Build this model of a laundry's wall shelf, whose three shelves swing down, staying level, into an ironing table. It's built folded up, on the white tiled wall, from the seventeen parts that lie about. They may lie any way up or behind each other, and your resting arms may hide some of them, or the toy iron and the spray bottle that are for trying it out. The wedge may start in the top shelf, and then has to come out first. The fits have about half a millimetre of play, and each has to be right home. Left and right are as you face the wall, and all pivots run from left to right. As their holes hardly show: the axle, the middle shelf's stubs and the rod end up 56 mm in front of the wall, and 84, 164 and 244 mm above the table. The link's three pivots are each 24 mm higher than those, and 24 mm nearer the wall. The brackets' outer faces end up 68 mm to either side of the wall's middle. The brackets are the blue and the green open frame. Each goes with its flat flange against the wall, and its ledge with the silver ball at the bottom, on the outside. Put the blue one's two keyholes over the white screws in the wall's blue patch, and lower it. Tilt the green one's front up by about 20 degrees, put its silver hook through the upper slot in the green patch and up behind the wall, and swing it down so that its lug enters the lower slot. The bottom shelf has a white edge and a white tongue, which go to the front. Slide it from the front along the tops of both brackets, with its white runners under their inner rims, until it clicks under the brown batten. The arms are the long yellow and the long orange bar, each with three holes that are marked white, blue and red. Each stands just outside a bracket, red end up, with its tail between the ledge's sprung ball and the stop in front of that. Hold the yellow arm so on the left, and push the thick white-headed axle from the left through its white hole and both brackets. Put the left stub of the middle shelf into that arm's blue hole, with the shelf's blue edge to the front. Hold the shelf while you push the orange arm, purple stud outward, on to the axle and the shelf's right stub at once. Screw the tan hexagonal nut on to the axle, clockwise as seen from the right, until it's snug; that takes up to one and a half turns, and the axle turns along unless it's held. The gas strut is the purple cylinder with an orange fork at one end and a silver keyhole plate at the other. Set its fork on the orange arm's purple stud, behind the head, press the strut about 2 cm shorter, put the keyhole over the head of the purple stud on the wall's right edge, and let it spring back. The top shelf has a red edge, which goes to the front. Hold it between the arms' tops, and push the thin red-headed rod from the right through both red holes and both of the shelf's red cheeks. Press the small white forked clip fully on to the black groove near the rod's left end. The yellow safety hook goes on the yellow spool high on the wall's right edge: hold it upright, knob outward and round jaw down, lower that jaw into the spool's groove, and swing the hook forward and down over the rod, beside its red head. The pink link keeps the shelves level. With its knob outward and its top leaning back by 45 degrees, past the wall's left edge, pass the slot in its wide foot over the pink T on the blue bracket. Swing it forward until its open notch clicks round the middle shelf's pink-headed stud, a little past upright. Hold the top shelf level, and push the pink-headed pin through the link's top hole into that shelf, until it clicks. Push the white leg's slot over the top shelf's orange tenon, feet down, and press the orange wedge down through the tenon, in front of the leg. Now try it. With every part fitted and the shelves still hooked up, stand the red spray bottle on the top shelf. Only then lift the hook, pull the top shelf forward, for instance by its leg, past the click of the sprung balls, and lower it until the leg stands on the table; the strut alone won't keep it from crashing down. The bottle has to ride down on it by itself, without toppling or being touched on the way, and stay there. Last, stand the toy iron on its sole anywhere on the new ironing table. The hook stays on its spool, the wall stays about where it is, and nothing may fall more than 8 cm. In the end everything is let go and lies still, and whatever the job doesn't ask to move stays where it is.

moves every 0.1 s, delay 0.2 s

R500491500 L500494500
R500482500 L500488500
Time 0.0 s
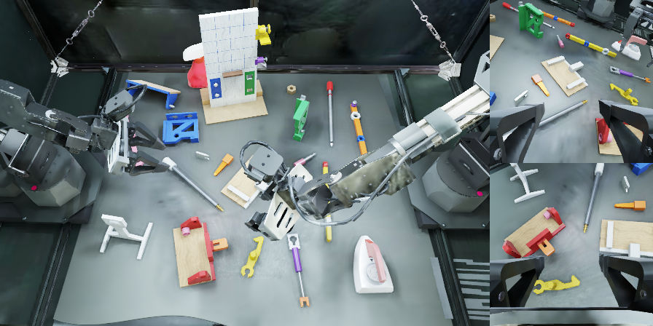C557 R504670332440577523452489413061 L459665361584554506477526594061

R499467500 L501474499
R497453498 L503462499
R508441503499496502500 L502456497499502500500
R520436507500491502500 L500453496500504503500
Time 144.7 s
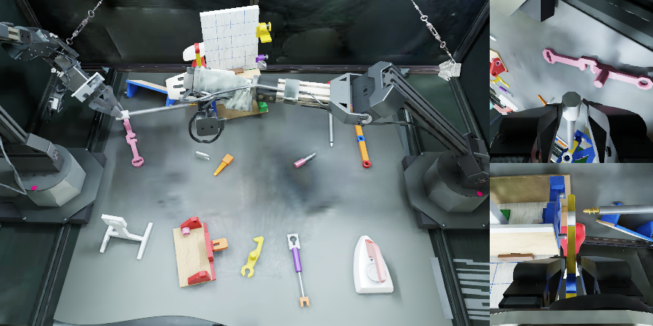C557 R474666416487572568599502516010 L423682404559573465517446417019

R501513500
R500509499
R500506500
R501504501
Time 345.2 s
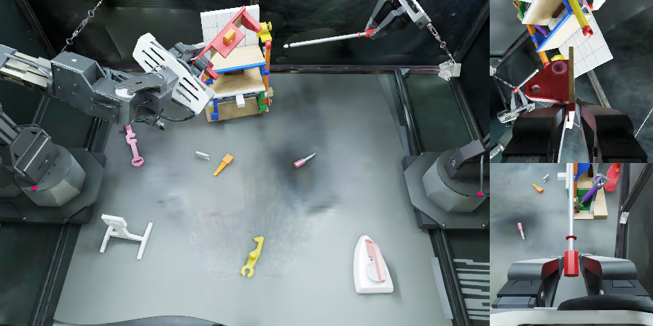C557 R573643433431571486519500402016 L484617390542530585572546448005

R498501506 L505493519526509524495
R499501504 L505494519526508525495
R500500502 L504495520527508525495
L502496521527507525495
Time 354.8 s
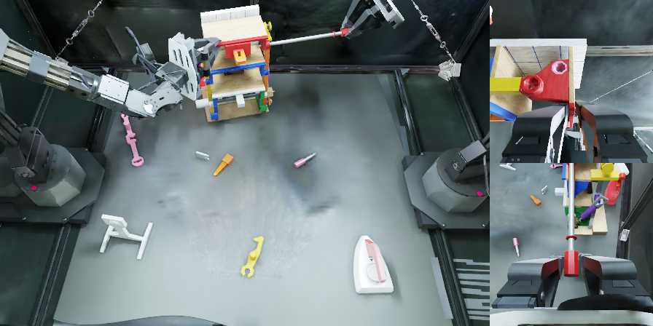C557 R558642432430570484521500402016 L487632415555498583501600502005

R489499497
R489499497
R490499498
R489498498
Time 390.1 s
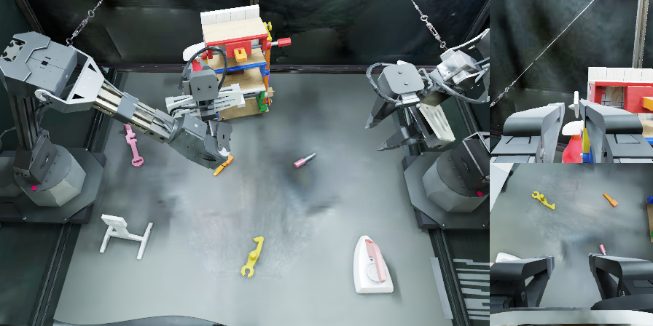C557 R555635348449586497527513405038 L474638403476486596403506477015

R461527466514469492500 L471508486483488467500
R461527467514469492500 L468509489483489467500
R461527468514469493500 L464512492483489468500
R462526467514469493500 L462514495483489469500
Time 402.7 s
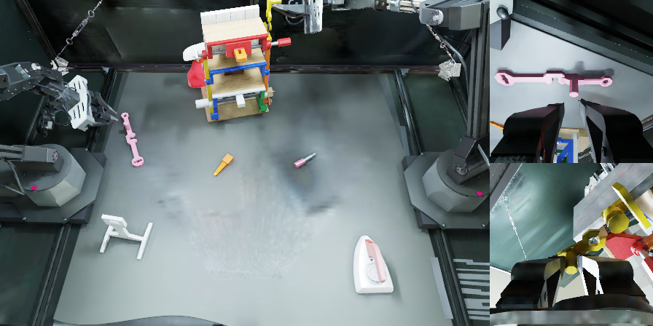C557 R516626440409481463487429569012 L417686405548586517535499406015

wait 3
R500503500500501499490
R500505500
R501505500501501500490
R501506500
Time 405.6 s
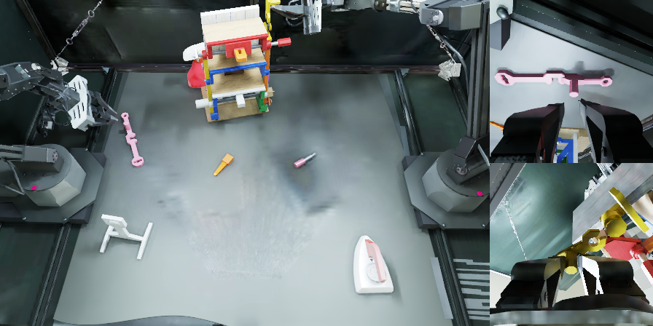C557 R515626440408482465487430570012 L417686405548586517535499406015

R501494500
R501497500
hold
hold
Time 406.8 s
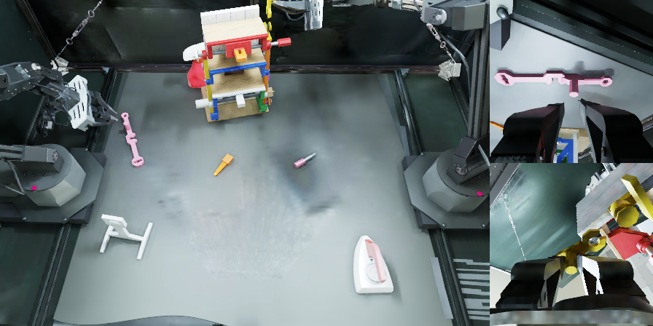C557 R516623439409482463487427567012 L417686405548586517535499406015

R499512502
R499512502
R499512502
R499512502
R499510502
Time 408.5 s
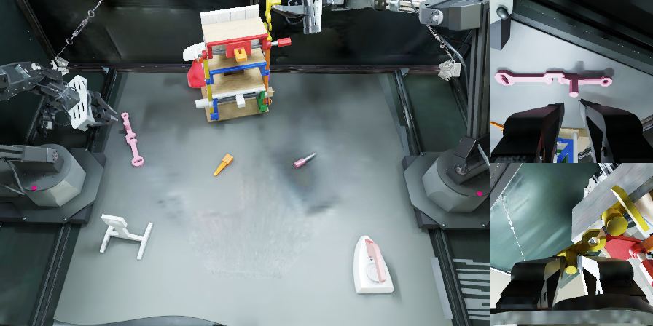C557 R515626440409482463487427567012 L417686405548586517535499406015

R500507500
R500507500
R500507500
R499507500
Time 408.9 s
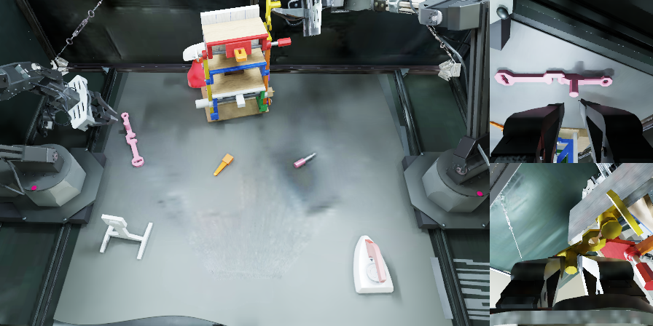C557 R515628439409483463487426566012 L417686405548586517535499406015

R500507500
R500507500
R500508500
R500509500
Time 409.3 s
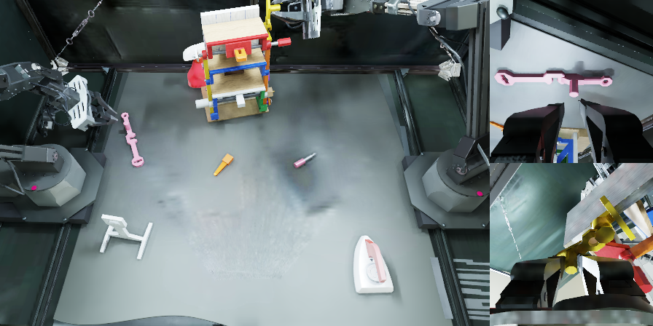C557 R515630440409482463487426566012 L417686405548586517535499406015

R500510499
R500509499
R500506499
R500504499
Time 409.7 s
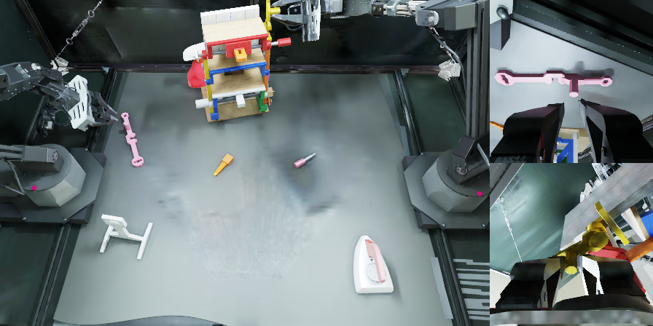C557 R515632440409482463488426566012 L417686405548586517535499406015

R500502499
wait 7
R500501498506500501490
R501502496513499503490
R501501495518499504490
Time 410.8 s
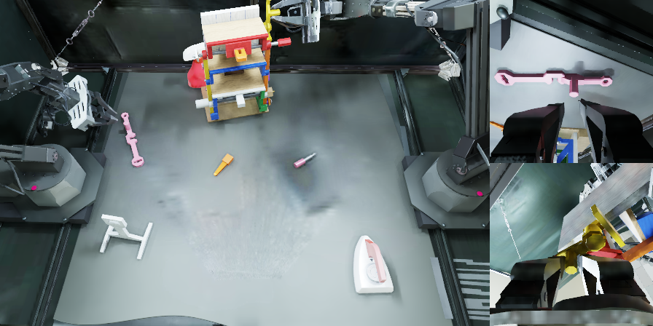C557 R516633440409483463488426566012 L417686405548586517535499406015

R501500495521499504490
R501501494523500504490
R501501493524500504490
R500501494524500503490
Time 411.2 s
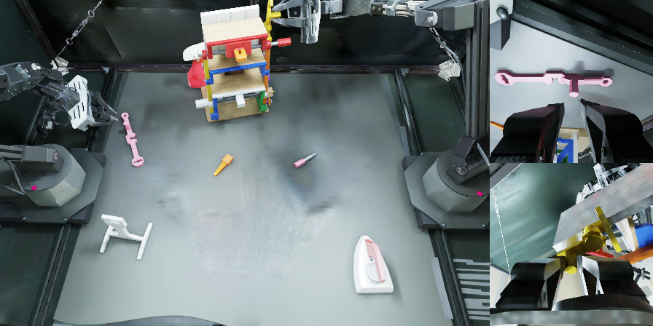C557 R516634438410485460491415552012 L417686405548586517535499406015

R500502494524500503490
R500502494524500503490
R501503495524501503490
R500503495524501503490
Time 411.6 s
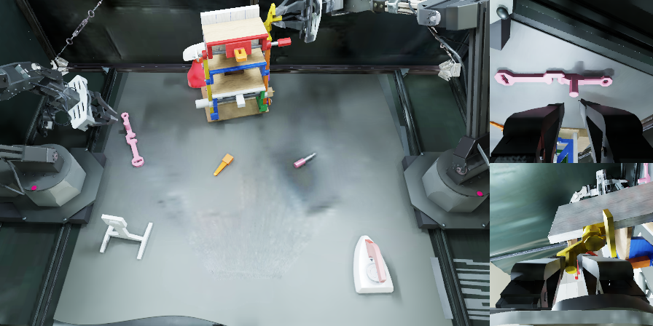C557 R516634436410492457498403523012 L417686405548586517535499406015

R500503495523501503490
R500504495523501504490
R500503496523501504490
R500504497523501504490
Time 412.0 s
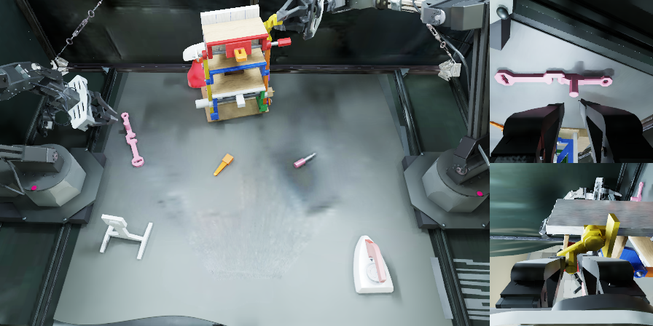C557 R517635434410500456503400494012 L417686405548586517535499406015

R500504497523501503490
R500504497523501504490
R500505498523502504490
R500505498523502504490
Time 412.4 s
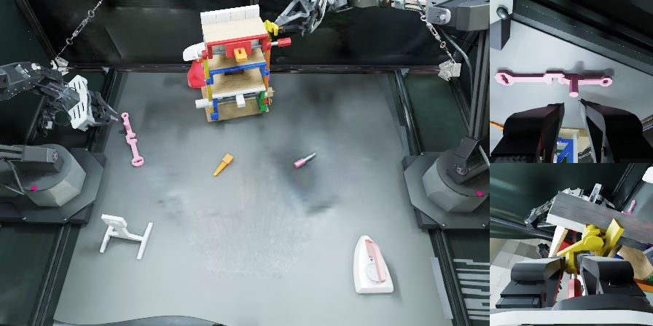C557 R517637433410507457508406467012 L417686405548586517535499406015

R500505499523502504490
R499504499523501504490
R499504500522501504490
R499502500514501502490
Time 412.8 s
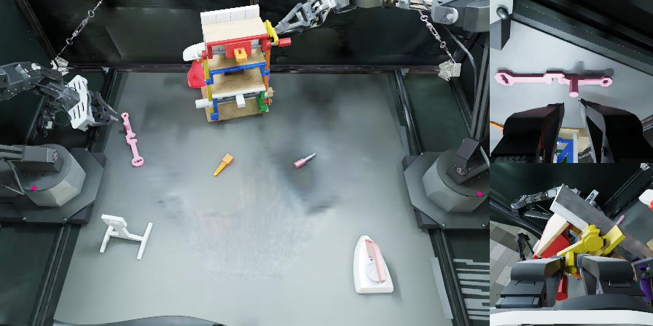C557 R517639432409514461513420441012 L417686405548586517535499406015

R499500501506502500490
hold
hold
hold
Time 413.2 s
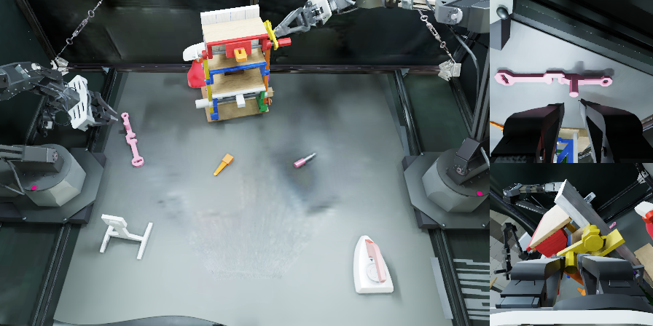C557 R517640431409517463515430430012 L417686405548586517535499406015

hold
hold
hold
hold
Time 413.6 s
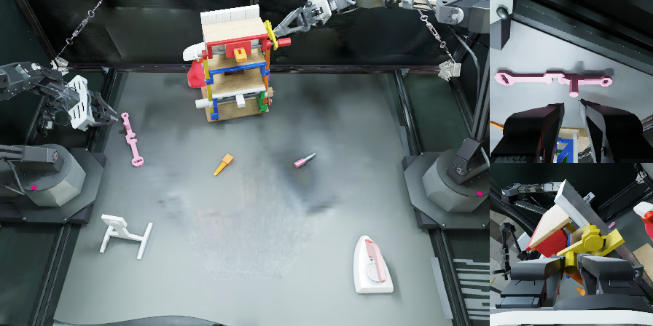C557 R517640431409518464514430430012 L417686405548586517535499406015

hold
hold
R500499501500500500514
R500499500500500500510
R500499500500500500507
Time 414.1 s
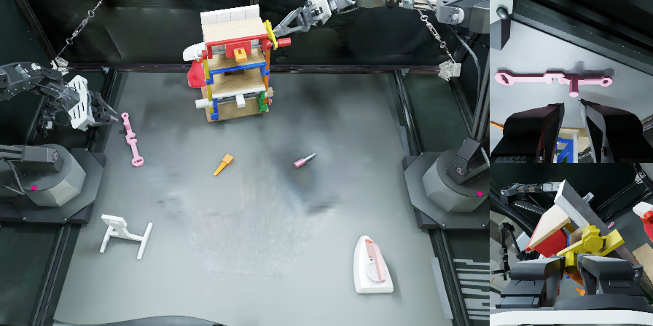C557 R517640432408518464514431429013 L417686405548586517535499406015

R500498500
R500498499
R500498499
R500498499
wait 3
L500500500500500500523
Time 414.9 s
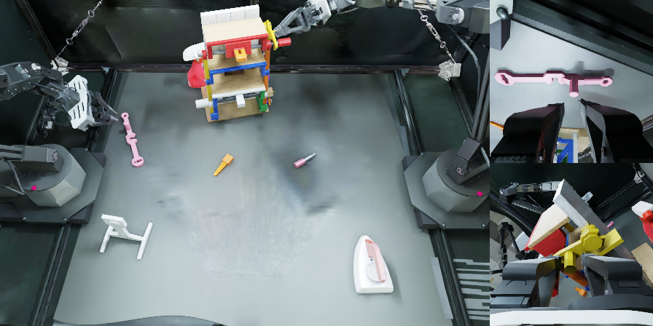C557 R517641432408519464513431429022 L417686405548586517535499406015

L500500500500500500523
L500500500500499500513
hold
hold
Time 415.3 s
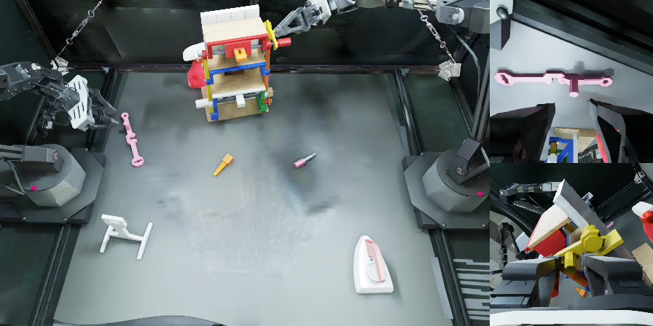C557 R517641432408519464513431429022 L417686405548586517535499406036

hold
L504507502
L508514503
L508516501
L507515499
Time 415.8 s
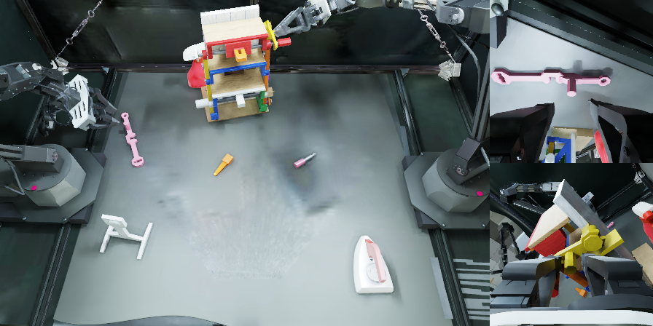C557 R517641432408519464513431429022 L418687406548586518536500407038

L506513499
L505512498
L504510498
L504510498
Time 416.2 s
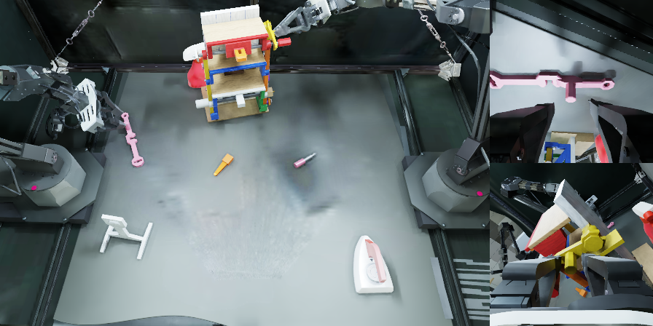C557 R517640432408519464514431429022 L420691407548586519536500407038

L504510498
L504509498
L503508497
L501506496
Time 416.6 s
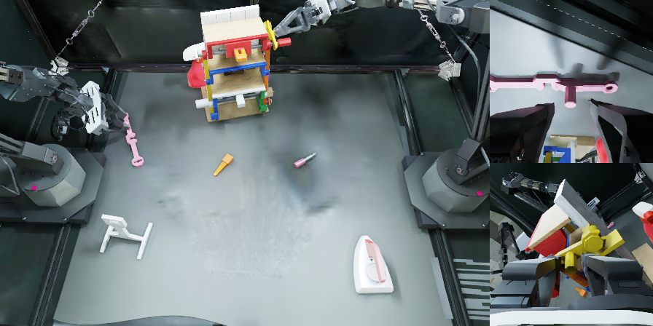C557 R517640432408519464514431429022 L422694408548586519537500407038

L500504496
L500502496
L500502496
L500502496
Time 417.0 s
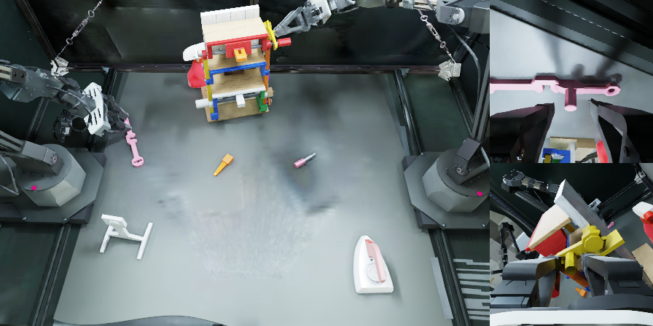C557 R517640432408519464514431429022 L423695408548586518537500407038

L499502496
L500502497
L500501498
hold
hold
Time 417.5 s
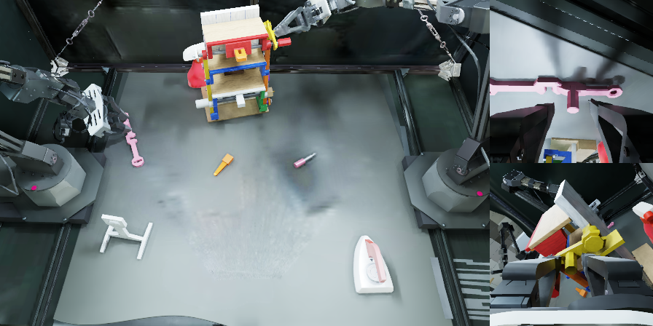C557 R517640432408519464514431429022 L422695408548586518536499407038

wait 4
L500500500500500499462
L500500501500500499462
L500500500499500500476
L499500500499499500489
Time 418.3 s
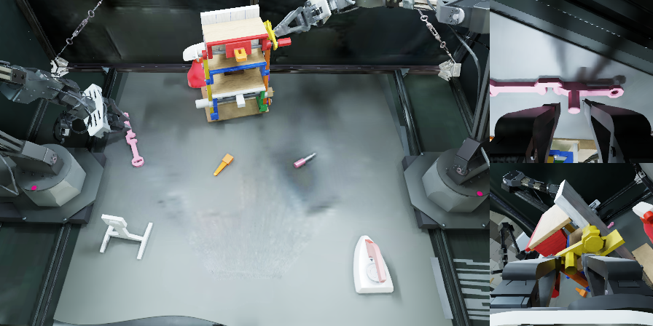C557 R517640432408519464514431429022 L423696407548586518535499406018

L499500501500500500488
L499500501500500500488
hold
hold
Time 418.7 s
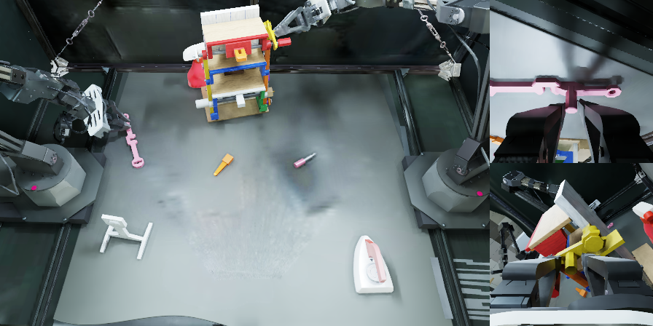C557 R517640432408519464514431429022 L423695407548586517536499407012

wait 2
R508498504 L500491501
R516497507 L500482502
R529494512502500499500 L501470503503502497490
R539493517503501498500 L502461505507504494490
R548490500510501494500 L504461508511507488490
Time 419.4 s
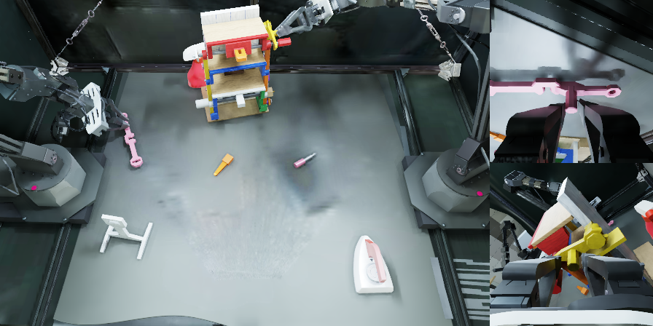C557 R519640431409519463515431429022 L422692407548586516536498407012

R552488480516500489500 L507463511514509483490
R548489458519500487500 L510466515516509480490
R542493447518500486500 L513467519517509478490
R537497441517500487500 L516469521517511476490
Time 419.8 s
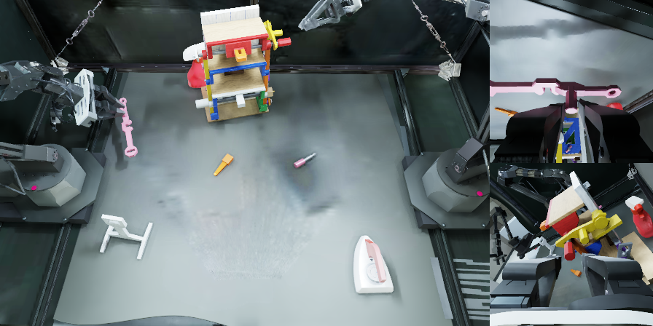C557 R535635429411531467509440420022 L423680409562576521525506403012

R533499439516499487500 L516470522518511475490
R529500436515499487500 L518471524519512474490
R527501435514499487500 L518471526519512474490
R526502436513500487500 L520473526519512473490
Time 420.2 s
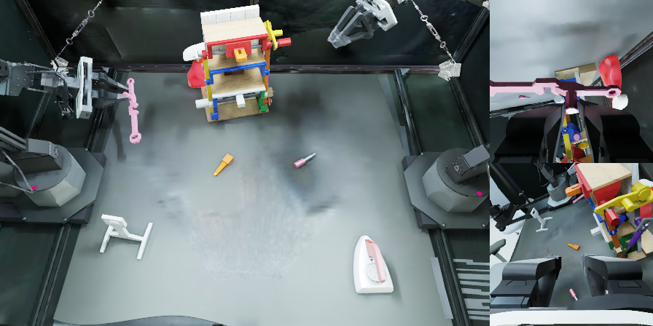C557 R547630408418551476502460408022 L428671414583550523513522403012

R525502437512500487500 L520474526520512473490
R525503439512499487500 L523476525520513474490
R524503440512499487500 L526477524521514474490
R520504449511499489500 L529478522521515474490
